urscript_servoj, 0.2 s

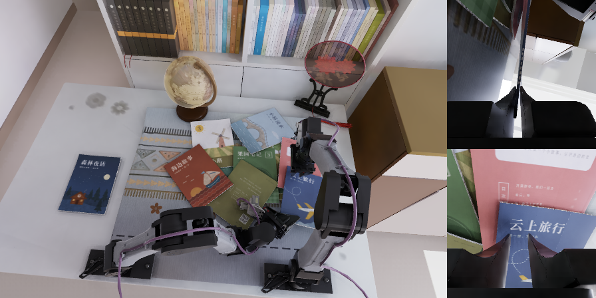R joints -2 105 71 -42 0 -1, 351 -290 54, 24 0 -97, -1 -100 0, 25. L joints -78 136 66 54 -32 -104, 183 -274 49, 69 -69 -23, 24 -9 97, 5. Camera -100 -35 966, 50 2 -87, 7 -100 2
servoj([-0.0330, 1.8346, 1.2425, -0.7330, 0.0000, -0.0196]) # right
rq_move(182) # right
servoj([-1.3552, 2.3661, 1.1519, 0.9347, -0.5537, -1.8185]) # left
rq_move(240) # left

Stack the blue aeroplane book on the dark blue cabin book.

servoj([-0.0353, 1.7638, 1.3793, -0.8591, -0.0051, -0.0277]) # right
rq_move(123) # right
servoj([-1.3626, 2.2549, 1.1259, 0.8766, -0.5850, -1.8191]) # left
rq_move(255) # left
